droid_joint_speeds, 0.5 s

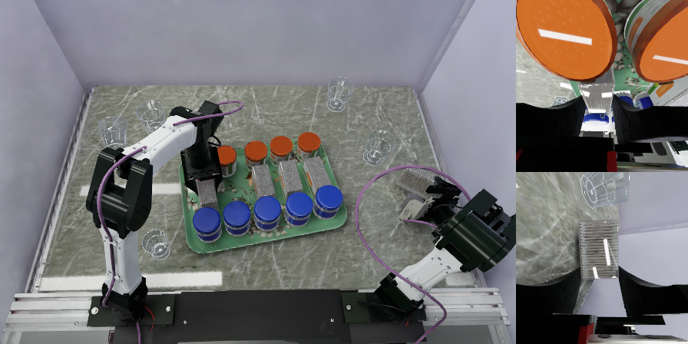R joints -52 98 22 40 -60 -103, 308 -486 49, 93 23 -30, 35 -26 90, 68. L joints -25 113 88 -64 1 -36, 306 140 67, 1 -2 -100, 20 -98 2, 46. Camera -180 23 962, 51 -2 -86, -2 -100 2

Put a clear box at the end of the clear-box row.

[0.00, 0.00, 0.00, 0.00, 0.00, 0.00, 0.68, 0.00, 0.01, 0.00, 0.00, 0.01, 0.02, 1.00]
